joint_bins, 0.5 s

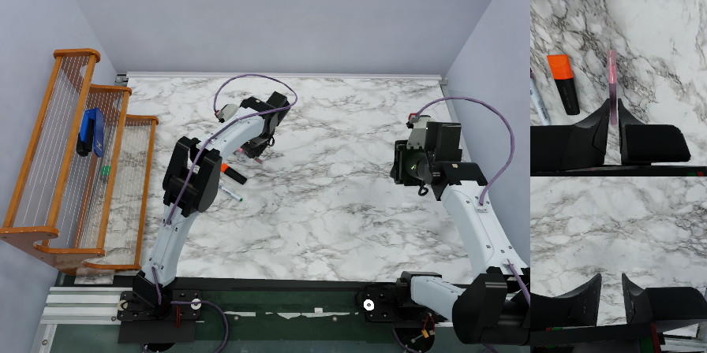R joints -2 64 52 -36 -6 -3, 293 -297 150, 64 8 -77, 8 -100 -4, 33. L joints -34 135 115 -65 -29 -87, 427 88 37, 32 37 -87, 81 -58 6, 11. Camera -165 39 951, 49 0 -87, 0 -100 0

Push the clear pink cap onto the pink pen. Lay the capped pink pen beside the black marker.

128 128 128 128 129 127 101 128 128 125 131 128 128 0
